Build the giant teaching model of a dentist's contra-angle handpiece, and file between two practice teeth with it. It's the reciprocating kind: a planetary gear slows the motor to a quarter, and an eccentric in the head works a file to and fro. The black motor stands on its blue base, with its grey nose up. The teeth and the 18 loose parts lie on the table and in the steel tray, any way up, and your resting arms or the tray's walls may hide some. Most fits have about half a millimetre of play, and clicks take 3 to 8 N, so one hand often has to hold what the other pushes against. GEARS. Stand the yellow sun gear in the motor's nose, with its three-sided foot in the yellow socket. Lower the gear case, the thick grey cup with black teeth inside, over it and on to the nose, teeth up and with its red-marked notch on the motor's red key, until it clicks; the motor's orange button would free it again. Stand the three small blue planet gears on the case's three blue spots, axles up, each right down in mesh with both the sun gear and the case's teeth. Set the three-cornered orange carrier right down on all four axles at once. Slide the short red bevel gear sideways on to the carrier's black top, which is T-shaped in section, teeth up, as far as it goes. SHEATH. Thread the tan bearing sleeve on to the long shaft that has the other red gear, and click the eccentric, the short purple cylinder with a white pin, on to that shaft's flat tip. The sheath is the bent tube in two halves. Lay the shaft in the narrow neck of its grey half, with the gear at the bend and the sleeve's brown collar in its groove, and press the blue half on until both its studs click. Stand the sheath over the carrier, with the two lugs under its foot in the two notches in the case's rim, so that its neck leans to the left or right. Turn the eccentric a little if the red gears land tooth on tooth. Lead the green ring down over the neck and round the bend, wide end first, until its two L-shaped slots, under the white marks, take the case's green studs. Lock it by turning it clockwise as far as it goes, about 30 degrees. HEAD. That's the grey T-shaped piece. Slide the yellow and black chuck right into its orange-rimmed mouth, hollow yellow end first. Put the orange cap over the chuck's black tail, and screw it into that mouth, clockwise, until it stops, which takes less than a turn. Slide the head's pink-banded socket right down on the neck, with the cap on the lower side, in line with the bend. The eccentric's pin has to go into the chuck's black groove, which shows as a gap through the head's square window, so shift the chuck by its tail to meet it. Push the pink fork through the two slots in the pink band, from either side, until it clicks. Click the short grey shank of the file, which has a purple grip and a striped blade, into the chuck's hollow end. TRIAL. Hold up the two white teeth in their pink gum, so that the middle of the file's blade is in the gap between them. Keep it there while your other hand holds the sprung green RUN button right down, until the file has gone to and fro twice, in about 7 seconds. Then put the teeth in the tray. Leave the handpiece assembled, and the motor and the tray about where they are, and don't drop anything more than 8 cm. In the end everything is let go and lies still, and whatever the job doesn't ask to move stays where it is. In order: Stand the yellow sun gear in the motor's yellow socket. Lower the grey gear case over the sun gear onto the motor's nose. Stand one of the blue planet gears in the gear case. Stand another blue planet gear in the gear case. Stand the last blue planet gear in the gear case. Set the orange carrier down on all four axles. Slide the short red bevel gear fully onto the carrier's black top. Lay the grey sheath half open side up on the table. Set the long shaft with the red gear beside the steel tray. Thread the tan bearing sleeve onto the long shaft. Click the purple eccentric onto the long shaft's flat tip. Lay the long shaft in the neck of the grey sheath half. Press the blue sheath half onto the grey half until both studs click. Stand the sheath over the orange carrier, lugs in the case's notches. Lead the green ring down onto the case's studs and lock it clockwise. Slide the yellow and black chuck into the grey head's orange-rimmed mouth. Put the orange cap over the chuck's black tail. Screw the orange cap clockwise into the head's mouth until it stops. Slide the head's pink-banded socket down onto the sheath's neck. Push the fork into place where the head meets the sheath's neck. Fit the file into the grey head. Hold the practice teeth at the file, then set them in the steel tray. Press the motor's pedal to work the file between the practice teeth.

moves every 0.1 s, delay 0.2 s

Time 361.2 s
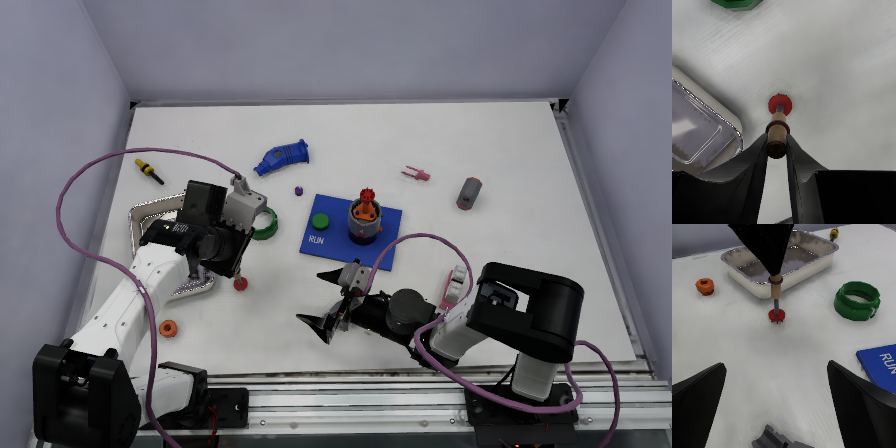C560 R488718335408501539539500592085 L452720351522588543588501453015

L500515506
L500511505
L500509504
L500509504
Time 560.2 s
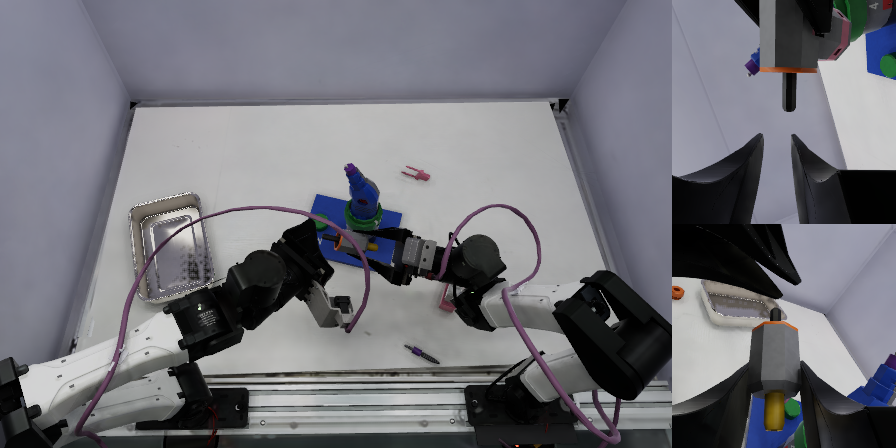C560 R507690349403483515522451585038 L492683350559532574471594482023

L494506498499503504500
L495505498499504504500
L498505498499504503500
L501507497499504503500
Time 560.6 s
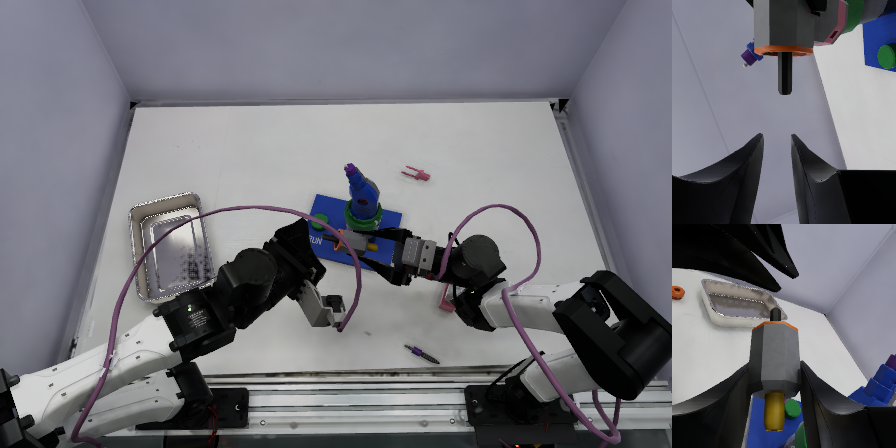C560 R507690349403483515521451585038 L489682350559533574470594482023

L504507497499504503500
L504507497499503503500
L504507498499503503500
L504507498499503503500
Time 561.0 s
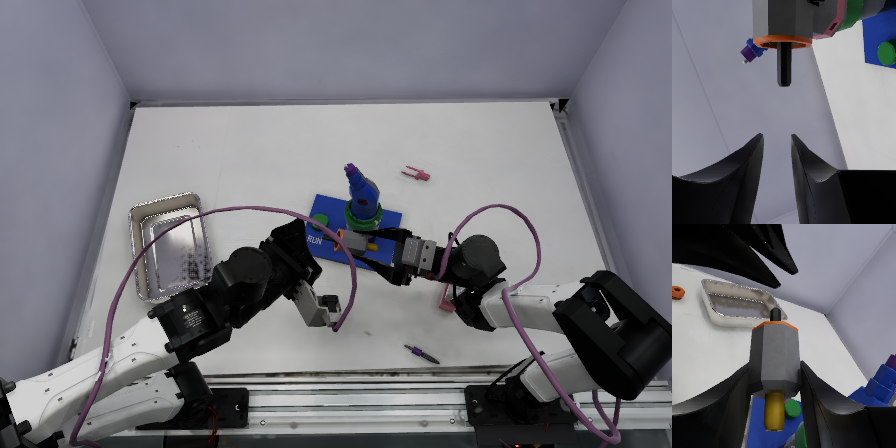C560 R507690349403483515521451585038 L488682350559534573469593482023

L503506499499503502500
L503505499
L502505499
L500504500
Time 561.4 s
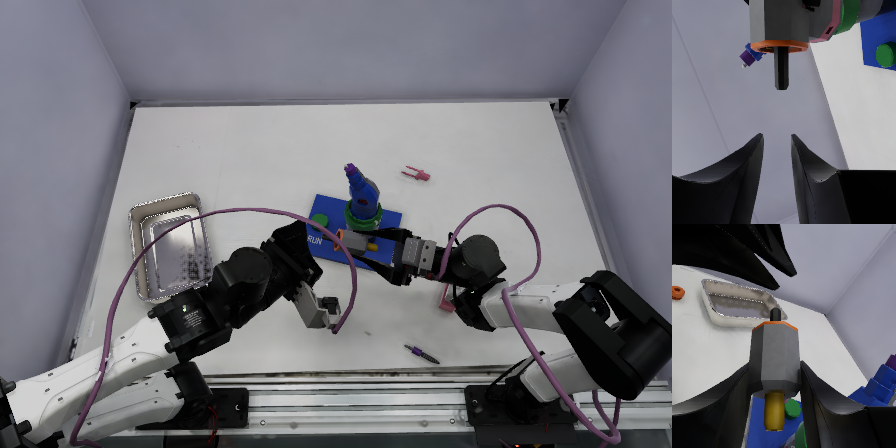C560 R507690349403483515521451585038 L488683349560535572468593482023

L499503500
L499503501
L499502500
L499502500
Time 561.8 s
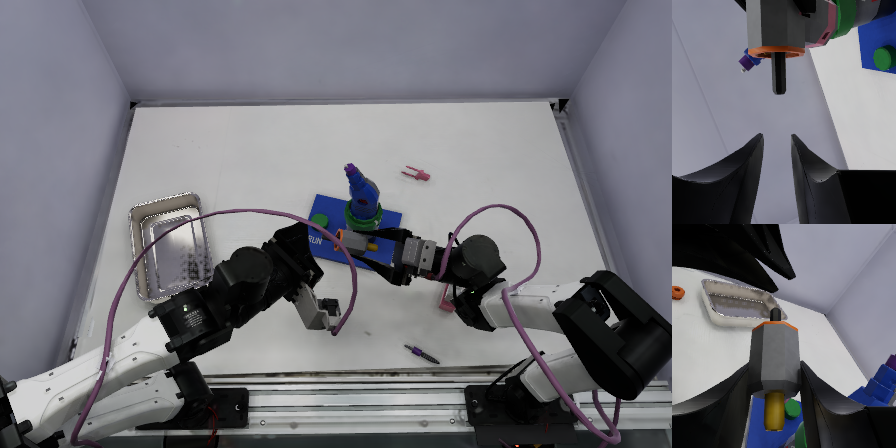C560 R507690349403483515521451585038 L489683349561535571467593482023

L499502500
L499502500
L499502500
L500502500
L499502500
L499502500
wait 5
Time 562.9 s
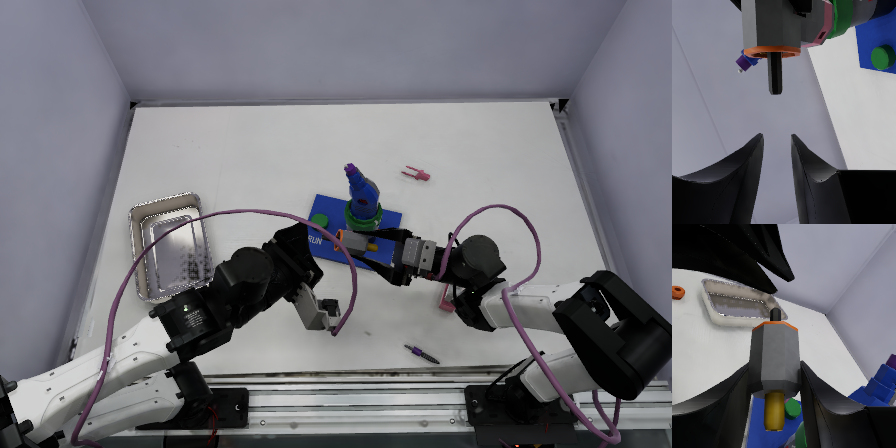C560 R507690348403484515521451585038 L489684349561536571467592482023

L490506497493496499540
L480512494486492497540
L472517492479488496530
L468518490476486495500
L469516490475484494500
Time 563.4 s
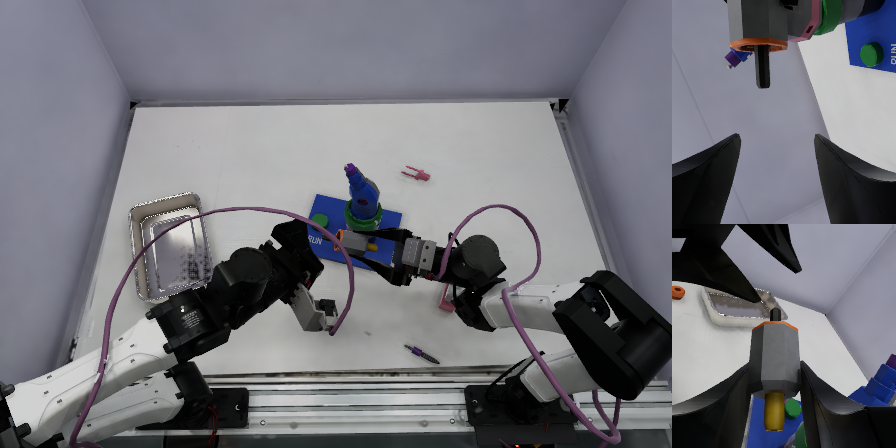C560 R507690348403484515521451585038 L486687348558540571467591475063

L471514489475484493500
L472513488476483492500
L472513487476482492500
L473512486477481491500
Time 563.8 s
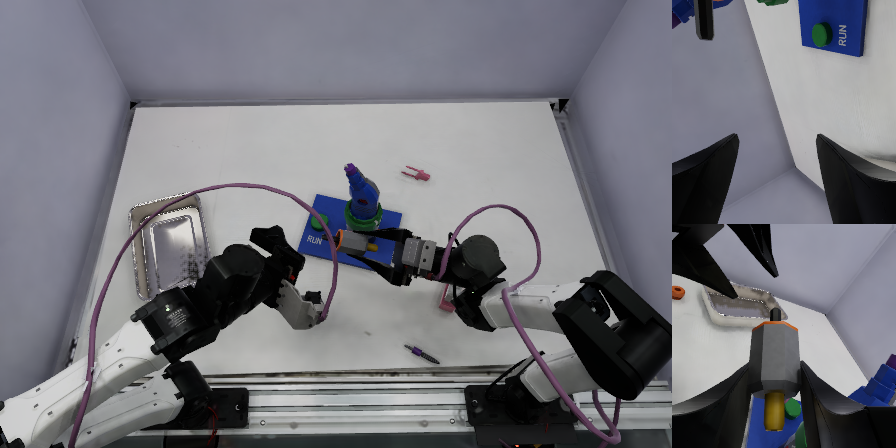C560 R507690348403484515521451585038 L476693346548554569476584451065

L474511487478480491500
L476511487479479491500
L477511487480479492500
L478509488481478492500
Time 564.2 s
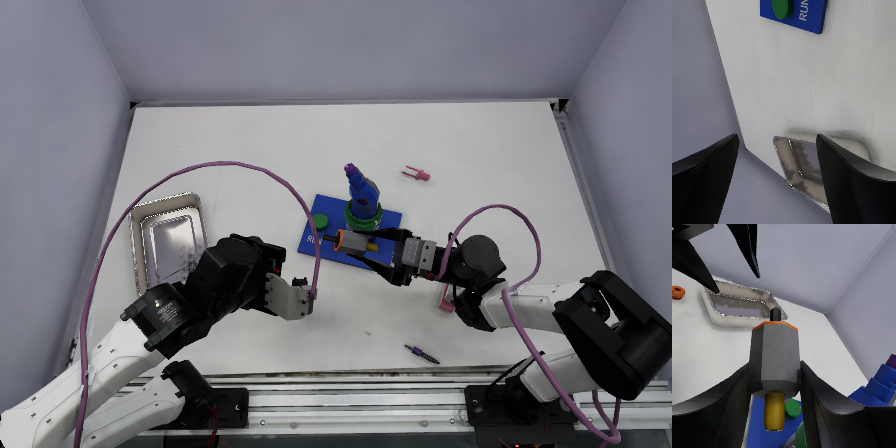C560 R507690348403483515521451585038 L466698344538565566492573432065

L478509488482478492500
L479509489482477492500
L479509489483477492500
L481507489484476492500
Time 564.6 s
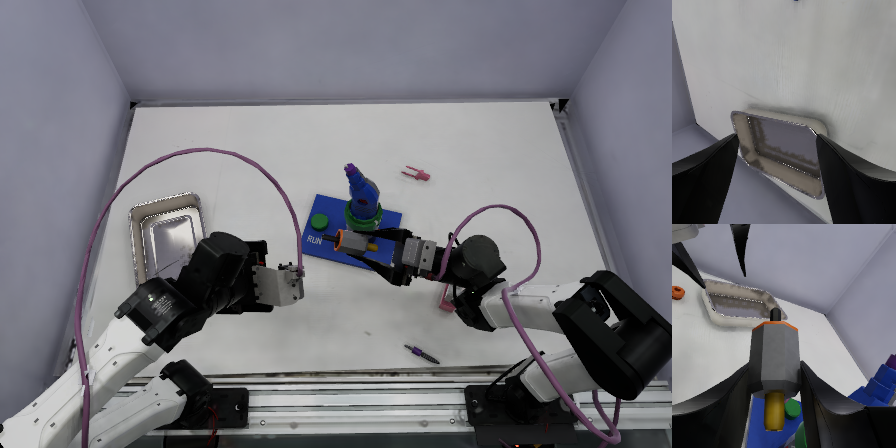C560 R507690348403483515521451585038 L458703341528574561512561422065

L482506489485476492500
L483506489486475492500
L483506490486475492500
L483505491487474492500
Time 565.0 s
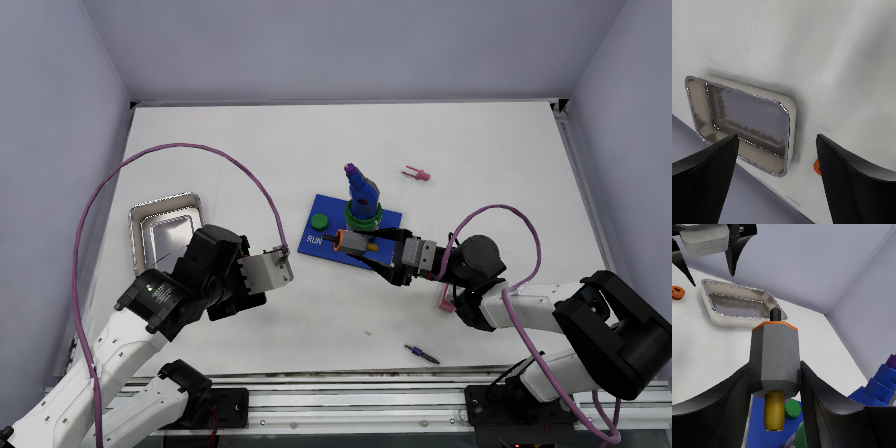C560 R507690348403483515521451585038 L451707338518581555534548419065

L484505491488474492500
L485504491489475492500
L486504491489475492500
L486504492490474492500
